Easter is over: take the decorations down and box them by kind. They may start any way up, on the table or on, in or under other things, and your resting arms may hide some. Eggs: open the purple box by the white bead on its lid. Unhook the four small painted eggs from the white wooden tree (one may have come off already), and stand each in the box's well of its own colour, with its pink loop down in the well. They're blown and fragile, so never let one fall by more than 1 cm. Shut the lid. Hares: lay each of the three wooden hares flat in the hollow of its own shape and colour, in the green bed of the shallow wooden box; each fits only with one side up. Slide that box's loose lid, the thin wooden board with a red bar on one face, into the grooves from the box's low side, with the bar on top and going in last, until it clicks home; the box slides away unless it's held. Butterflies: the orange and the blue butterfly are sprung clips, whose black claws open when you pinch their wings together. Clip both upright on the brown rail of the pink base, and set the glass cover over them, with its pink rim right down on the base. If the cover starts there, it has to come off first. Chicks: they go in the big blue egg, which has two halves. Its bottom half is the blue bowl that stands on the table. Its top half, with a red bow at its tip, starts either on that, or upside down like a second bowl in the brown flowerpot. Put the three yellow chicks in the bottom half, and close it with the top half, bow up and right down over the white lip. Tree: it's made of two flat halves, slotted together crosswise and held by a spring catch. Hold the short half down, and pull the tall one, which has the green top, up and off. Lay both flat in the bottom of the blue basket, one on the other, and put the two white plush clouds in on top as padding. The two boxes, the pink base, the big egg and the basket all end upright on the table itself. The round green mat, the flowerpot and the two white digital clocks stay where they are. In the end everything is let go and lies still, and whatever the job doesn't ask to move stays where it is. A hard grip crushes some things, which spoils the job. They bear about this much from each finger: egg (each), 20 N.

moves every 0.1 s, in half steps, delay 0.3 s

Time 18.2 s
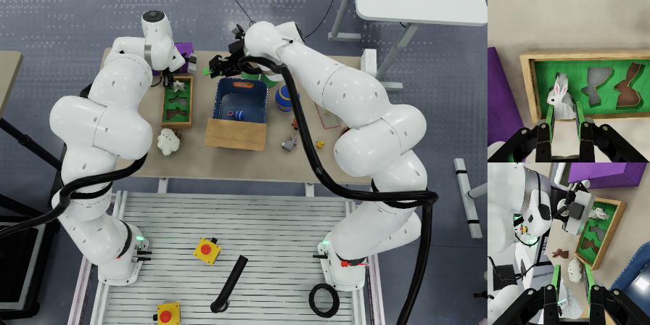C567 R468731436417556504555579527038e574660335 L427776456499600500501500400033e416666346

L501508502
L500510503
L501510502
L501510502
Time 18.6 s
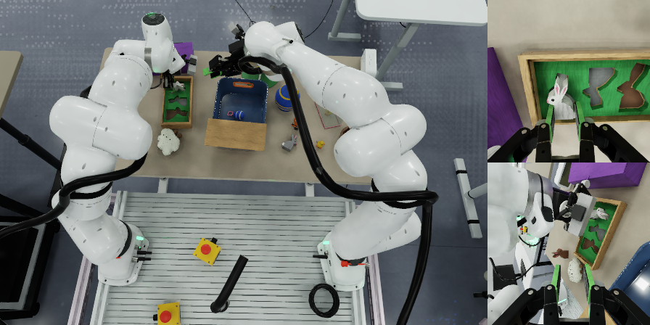C567 R468731436417556504555579527038e574660335 L427777456499600502500502400033e416666346

L501512502
L501516502
L501512502
L501504502
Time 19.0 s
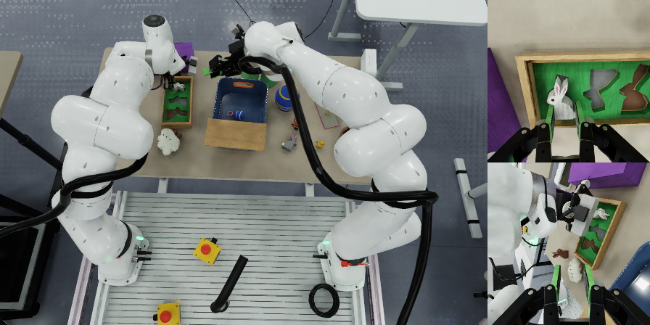C567 R468731436417556504555579527038e574660335 L427779456499600502500502400033e416666347

hold
hold
hold
hold
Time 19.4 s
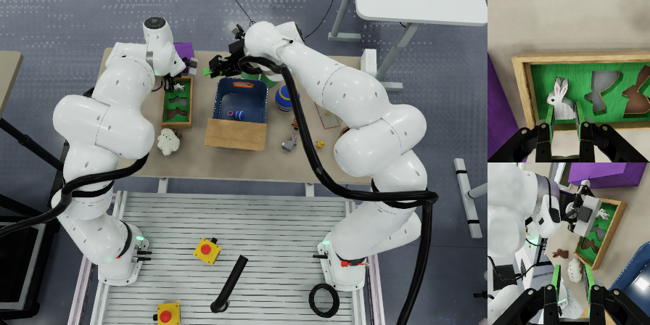C567 R468731436417556504555579527038e574660335 L427781456499600502500502400033e416667347

R503500476490504500500 L500500500502500499514
R506500449480510499500 L500500500502500499508
R495506416469514495500 L499478498500500500508
R478514403461518493500 L502454499
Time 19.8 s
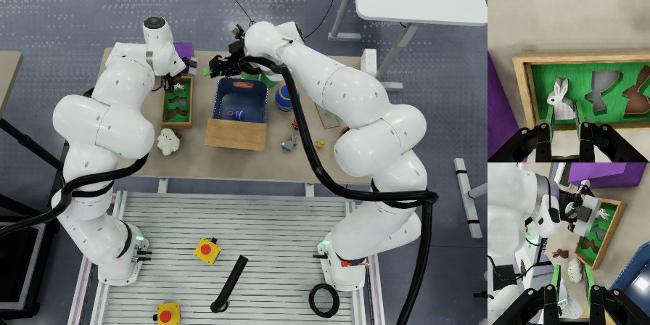C567 R468731435417556504555579526038e574660334 L427781456500600502500502400033e416667347

R453526406455522492500 L496436498
R443532415454526491500 L488436496
R429534430451526490500 L461444500
R420534442450528488500 L439446504
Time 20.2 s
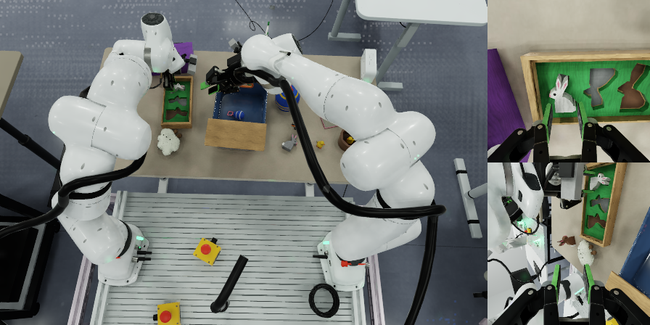C567 R465733418419559499559581499038e575656326 L427775456500600502500502400041e414665345

R411538464452528487500 L438456502
R407538480454528486500 L454466501
R404536492455526485500 L483486500
R405536501458526486500 L496496501
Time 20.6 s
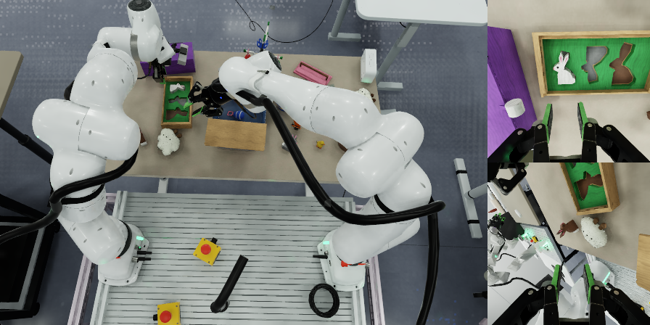C567 R450740403423563492560568458038e570657325 L419763457500600502500502400041e409661342

R403538507460526484500 L500502500
R400542511461526486500
R404544513464524486500
R411548516468522486500
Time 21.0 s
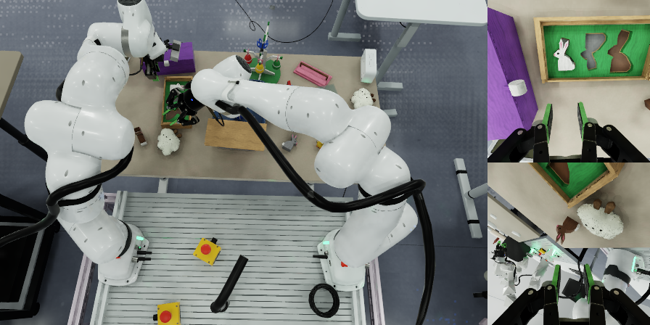C567 R430749400427567486554543427038e559667334 L415760457500600502500502400041e407660341

R431542509478514489500
R446534504485510493500
R478516503492506496500
R496502505
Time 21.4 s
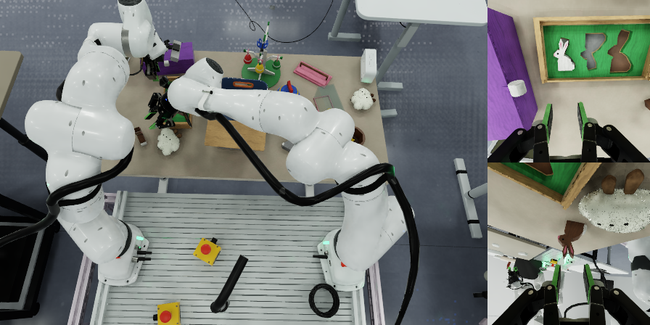C567 R412759401431569481542518411038e546681341 L415760457500600502500502400041e407660341

R502496503
hold
hold
hold
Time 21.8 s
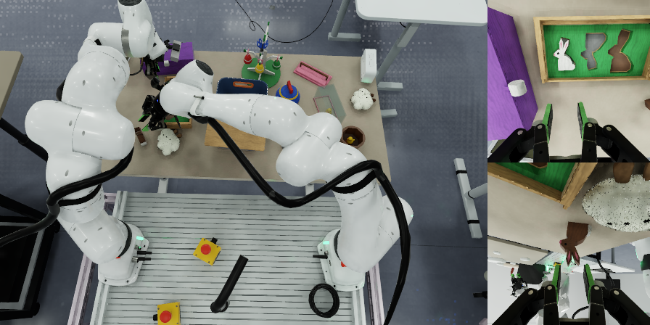C567 R407762401432570480540513409038e541687342 L415760457500600502500502400041e407660341

hold
hold
hold
hold
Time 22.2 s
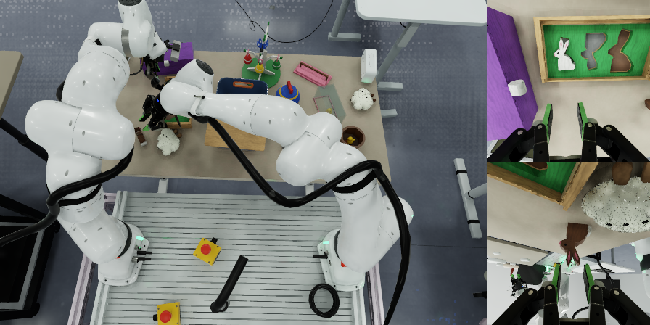C567 R407762402432570480540512409038e541688342 L415760457500600502500502400041e407660341

R485512493500500500506
R472524488500498500506
R465530488
R469526495
R482516498
R484514499
R492508499
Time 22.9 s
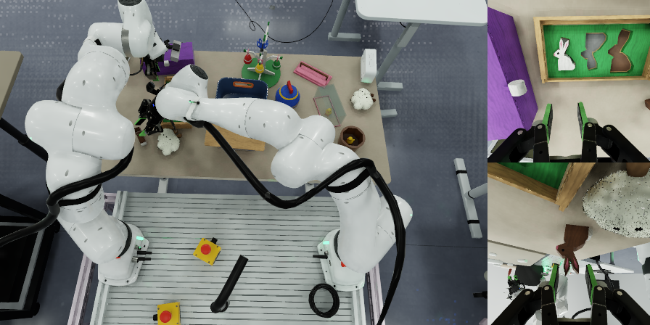C567 R402767399432570479541512409044e538692343 L415760457500600502500502400041e407660341

R496504501
hold
hold
hold
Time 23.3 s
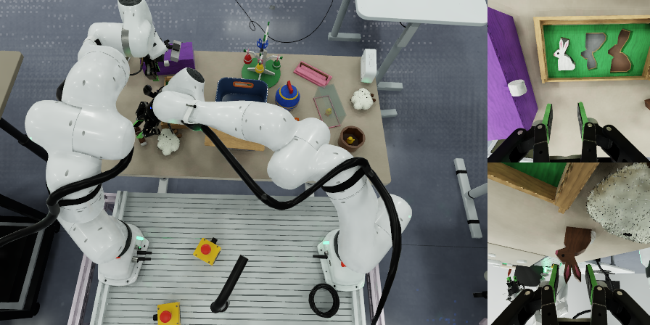C567 R399769399432570479541512409044e536695343 L415760457500600502500502400041e407660341

hold
R500500500500502500460 L508482490500502486522
R500500500500502500460 L513462481498506470522
R502500499500500500460 L521448463500510451519
R502498499500500500470 L525452456501510443509
R502498499500500500476 L536462450503510439500
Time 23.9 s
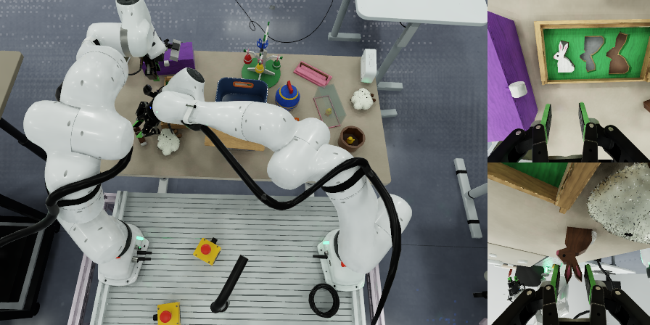C567 R399769399432570479540512409035e536695343 L416758456506600502499502400049e405659340

R499498498498500501476 L535464453503512439500
R502478499500500500476 L537462455503510439500
R503458498 L537462455505510438500
R526444477 L541466454507508441500
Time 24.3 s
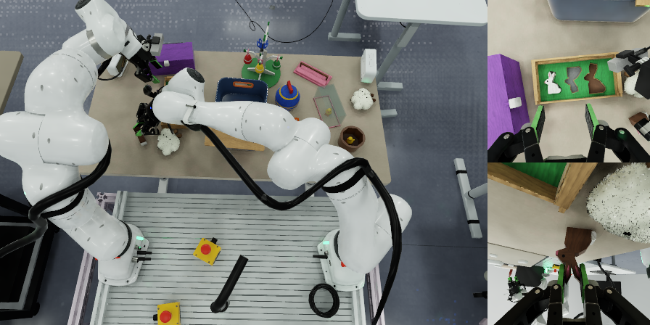C567 R400769399432570479540512409025e536694343 L422747447546589500493504400063e394654333

R546450461 L541468454507506444500
R573450458 L542480466506504457500
R585440465500502503490 L538490478505504465500
R596438477501508509490 L523498491503502483500
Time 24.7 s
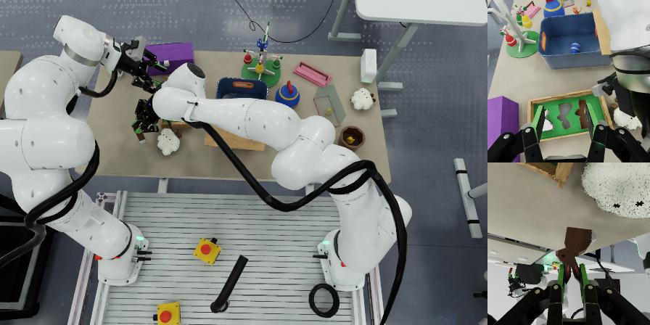C567 R402760396432570479540512409025e539688340 L430739437579561499489511401063e389652329

R596440484503514515490 L504502499
R597446498505518518490 L497498502
R597446510504520519490
R591446529505522521490
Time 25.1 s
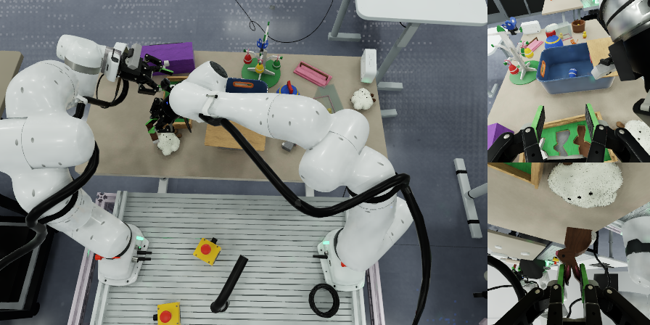C567 R420747391429568483536514408025e553669332 L436738433590544498490516402063e388652330

R587450537504520524490
R576458556506520525490
R571464570506520525490
R552474588504520524490
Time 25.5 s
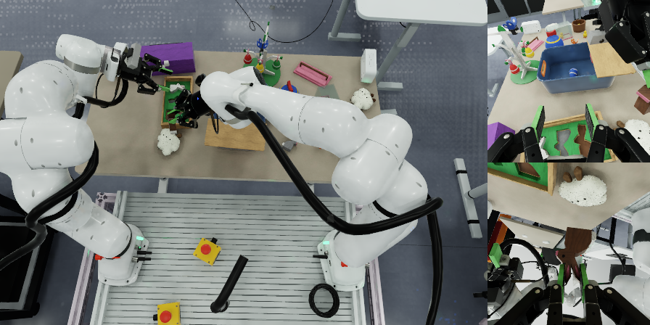C567 R440736396418557497518521404025e567657321 L436738433589545498490516402063e388652329

R538480596503520525490
R510494601503516522490
R491504602504514519490
R472512578502510513490
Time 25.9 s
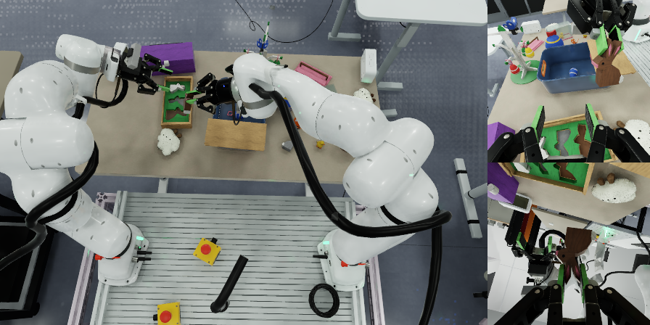C567 R454728412410542512499526403025e573654320 L436738433589545498490516402063e388652329

R467512557502508510490
R478506525
R490502507
R499498498
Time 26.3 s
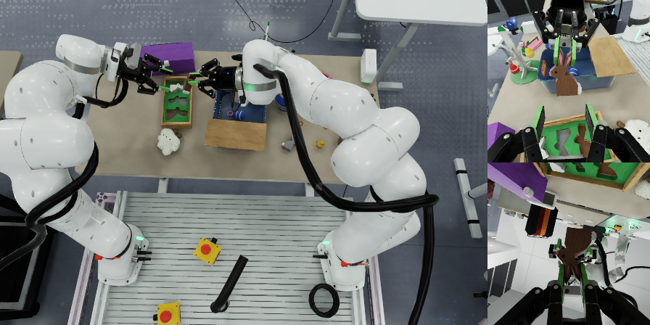C567 R453730430407530522486527405025e570659331 L436738433589545498490516402063e388652329

hold
hold
hold
L520506503
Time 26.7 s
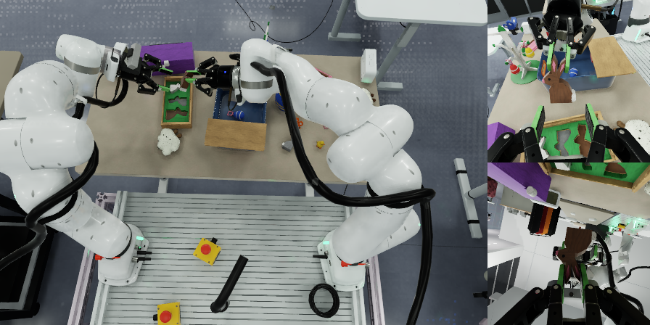C567 R451730433407528523485527405025e569661333 L436738433590545498490516402063e388652329

L538514505500500503500
L545520505
L537520504
L523514501
L520512501
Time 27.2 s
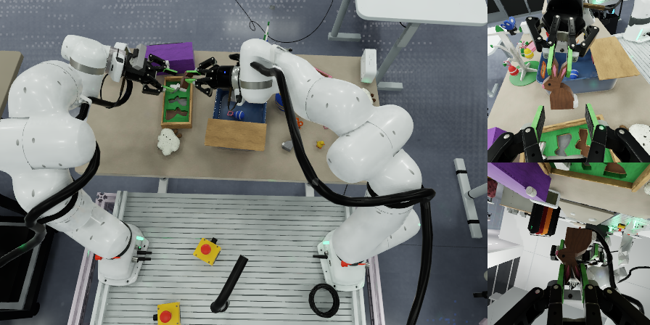C567 R451730432407528523485527405025e569661333 L441739433589545498490516402063e389652330

L513506501
L504504502
hold
hold
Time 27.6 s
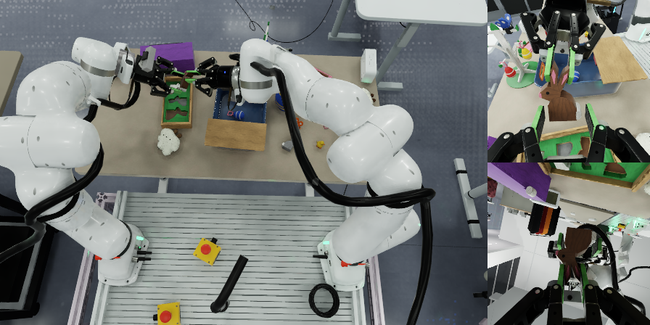C567 R451730432407528523485527405025e569661333 L446742433589546498490516402063e391653331

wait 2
L500500500498500501460
L500498500500500500460
L500498500500502500460
L499500498500500500460
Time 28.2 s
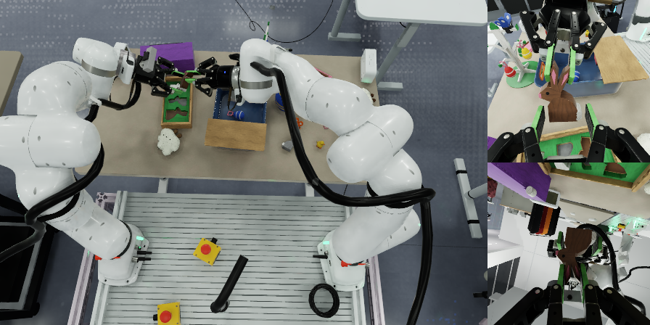C567 R451730432407528523485527405024e569661333 L446742434589546498490516402061e391653331

L499500498500500500460
L499500498500500500460
L500500500500500500460
hold
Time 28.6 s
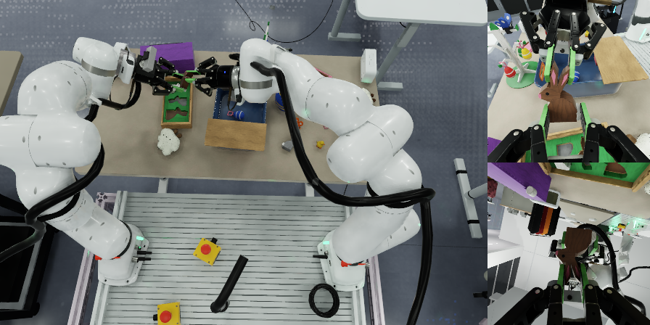C567 R451730433407528523485527405025e569661333 L446742434589546498490515402048e392653331

R502500499500500500515
R502500499500500500515
R502500499500500500515
R500498500500500500508
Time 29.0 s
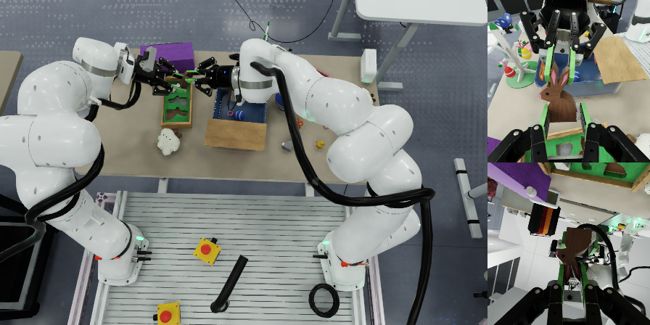C567 R451730433407528523485527405025e569661333 L446742433589546498490515402048e392653331

R517494496
R531490493
R544486489 L480510497499498516490
R542486487 L464518494496498530490
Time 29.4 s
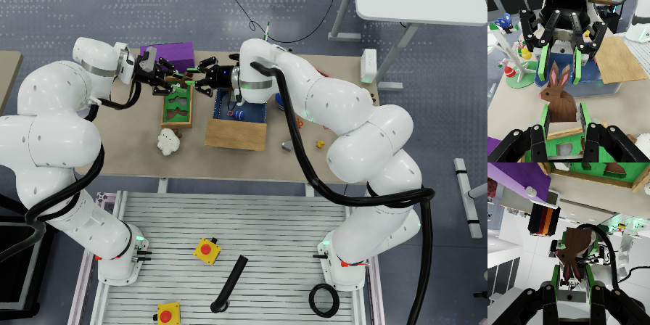C567 R451730432407528523485527405040e569661333 L446742433589546498490515402048e391653331

R538490488 L458534486493494546490
R535490490 L460552482492492552490
R518494495 L466566483494492558490
R505498497 L466562483494492558490
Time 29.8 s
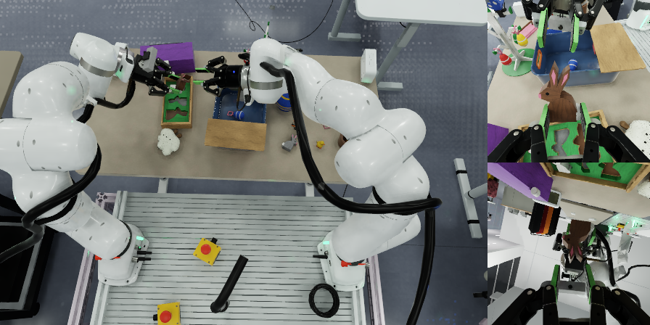C567 R459728431407528523485527405040e573658329 L441745433581559498489512401048e390652328

L465562485497490561490
L469562483497488561490
L469564483497488558490
L470564485499490554490
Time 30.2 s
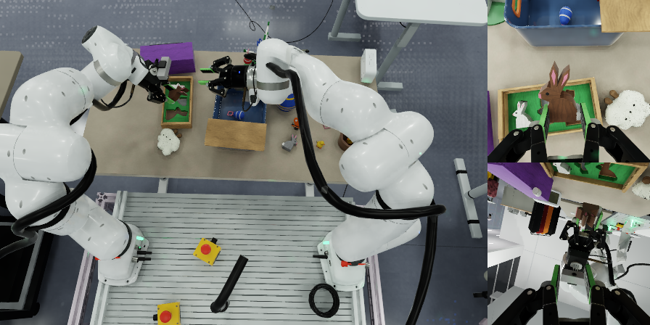C567 R462726429407528523485527405040e574656326 L433758430550587499492504400048e390650324

L477558492501492543490
L484550494501492533490
L490526500500496517490
L496508501
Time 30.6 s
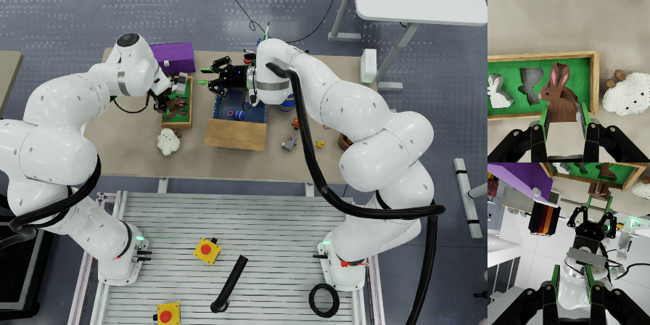C567 R462726429407528523485527405040e574656326 L427771426512599500498500400048e393651324

hold
hold
hold
hold
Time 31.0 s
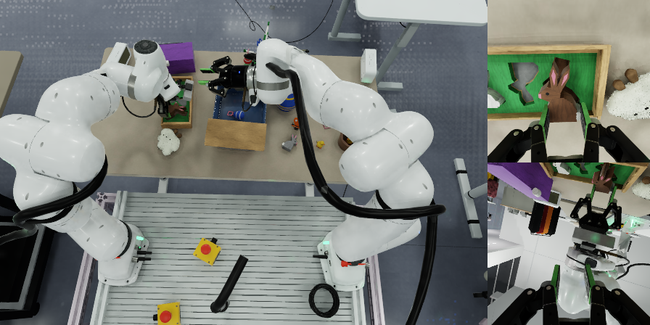C567 R462726430407528523485527405040e574656326 L425776426500600501500501400048e396652327

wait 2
L503504500
L505506504
L505510504503498500490
L503510505
L501510502
L500510503
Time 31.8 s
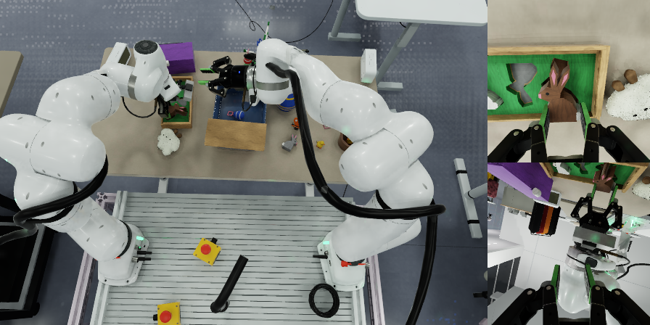C567 R462726430407528523485527405040e574656326 L426777426501600500501500400048e396652327

L500510503
L501512502
L501514502
L501516502
